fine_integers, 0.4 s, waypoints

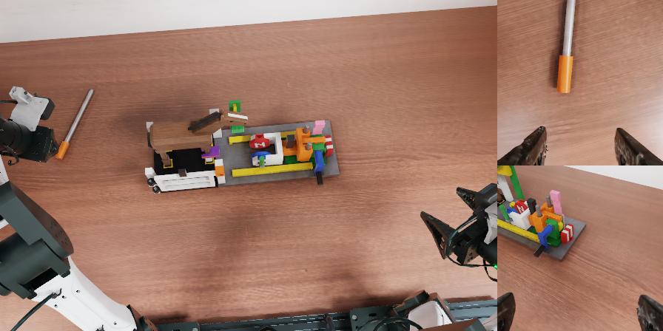R 192 -302 219, 79 42 -45, 46 -89 0, 78. L 403 450 110, 23 -9 -97, -27 -96 3, 41. Camera 49 61 910, 33 -4 -94, -8 -100 1
19192,-30231,21861,-24046,-5887,-14876,7817,40291,44965,10987,30291,-4164,3801,4090

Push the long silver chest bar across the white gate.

19196,-30232,21874,-24039,-5896,-14910,7902,41557,46013,8565,30279,-5259,3522,4140
